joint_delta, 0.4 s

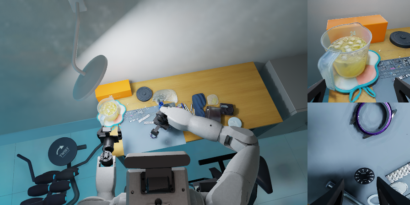R joints -51 -37 82 98 31 -7 79, 485 -73 30, -2 0 -100, 60 80 -2, 44. L joints -30 4 3 -126 4 25 0, 459 239 138, 95 -2 -32, -3 -100 -2, 89. Camera 45 14 1327, 43 -3 -90, -6 -100 0

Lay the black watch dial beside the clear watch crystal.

R490504511486498507487501
